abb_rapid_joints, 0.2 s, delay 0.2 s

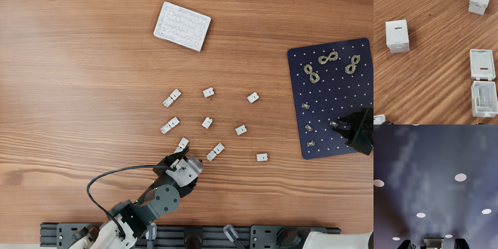R joints -34 113 69 -52 -23 77, 300 -376 20, 15 39 -91, -92 39 1, 24. L joints -53 88 10 44 -7 -6, 210 10 42, 59 -56 -57, -69 -73 0, 34. Camera 294 17 894, 0 1 -100, 2 -100 -1
T_ROB_R: MoveAbsJ [-33.8,112.7,69.4,-52.1,-22.7,77.3], vmax, fine, tool0;
T_ROB_R: g_MoveTo 24.3;
T_ROB_L: MoveAbsJ [-53.4,88.5,9.6,44.5,-6.7,-6.4], vmax, fine, tool0;
T_ROB_L: g_MoveTo 33.6;

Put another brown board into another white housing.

T_ROB_R: MoveAbsJ [-33.8,112.9,69.0,-51.8,-22.8,77.3], vmax, fine, tool0;
T_ROB_R: g_MoveTo 5.8;
T_ROB_L: g_MoveTo 33.3;
